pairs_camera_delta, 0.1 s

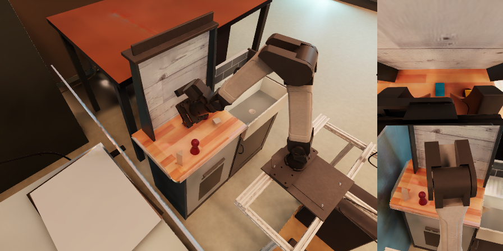R 7 -16 933, -46 9 88, 74 -52 44, 53. Camera 735, 0 -65 -76

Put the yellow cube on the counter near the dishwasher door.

position x=+36 y=-54 z=-46 rotation rx=+0.6 ry=-0.5 rz=+2.8 grip=+1
